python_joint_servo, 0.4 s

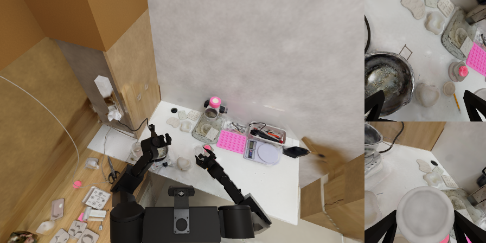R joints -8 31 28 -113 -5 8 29, 430 -124 161, 84 46 -29, 55 -70 46, 67. L joints 37 -18 -34 111 34 58 -89, 475 102 227, 51 -37 -77, 4 -89 46, 99. Camera -99 7 1268, 57 -2 -82, -2 -100 1
right.servo_j([-0.135, 0.542, 0.488, -1.972, -0.095, 0.140, 0.511])
right.gripper.move(0.067)
left.servo_j([0.641, -0.310, -0.594, 1.944, 0.602, 1.007, -1.552])
left.gripper.move(0.099)

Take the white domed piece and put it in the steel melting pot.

right.servo_j([-0.072, 0.153, 0.606, -1.908, 0.479, -0.202, 0.606])
right.gripper.move(0.051)
left.servo_j([0.790, -0.256, -0.714, 1.836, 0.766, 1.077, -1.558])
